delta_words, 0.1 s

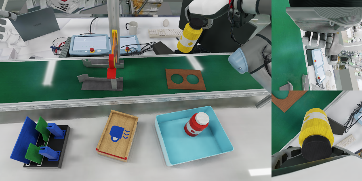R 294 397 646, 8 95 29, -79 -11 60, 60, tips -28 80 213, -27 160 215, -33 93 138, -54 91 136, -77 93 132. L -391 323 503, 81 38 45, -58 49 65, 0, tips 4 121 187, 7 136 190, 21 107 130, 41 110 127, 63 116 119. Camera 825, 4 83 56, 100 -5 0

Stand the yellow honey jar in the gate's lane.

R left 135 up 50 near 16 tipaway 3 ccw 7 tipleft 4 close 48t500500500i500500500m500500500r500500500 L right 0 tipaway 0t500500500i500499500m500500500r500500500l500500500
